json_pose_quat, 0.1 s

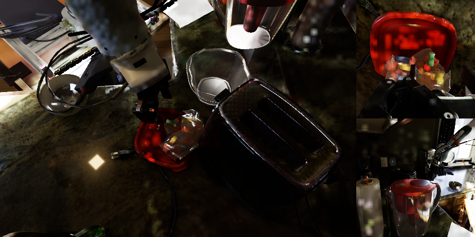R 478 -128 90, 22 11 -97, -43 90 0, 66. Camera 687 -307 568, -30 34 -89, 75 66 0
{"arm": {"position": [0.478, -0.128, 0.090], "rotation": [0.118, -0.221, 0.968, 0.027], "gripper": 0.066}}

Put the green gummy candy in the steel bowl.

{"arm": {"position": [0.480, -0.129, 0.090], "rotation": [0.119, -0.222, 0.967, 0.026]}}
